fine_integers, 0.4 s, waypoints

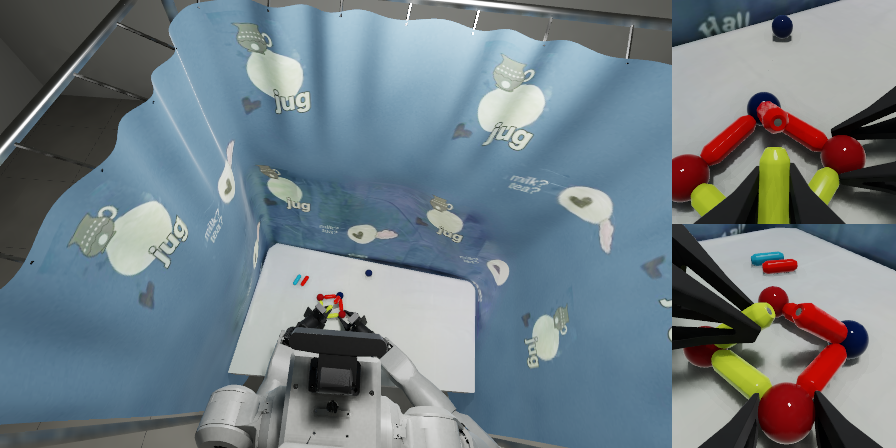R 382 -21 28, 61 72 -34, 77 -64 1, 34. L 396 42 47, 68 -60 -43, -66 -75 0, 17. Camera 53 12 1400, 49 2 -87, 9 -100 2
38212,-2144,2824,-20210,-9540,-14324,3356,39591,4248,4717,22263,-8388,14007,1743

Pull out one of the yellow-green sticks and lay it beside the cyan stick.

37908,-1950,2725,-20085,-9557,-14131,2699,39278,2939,6460,21103,-7873,15156,304
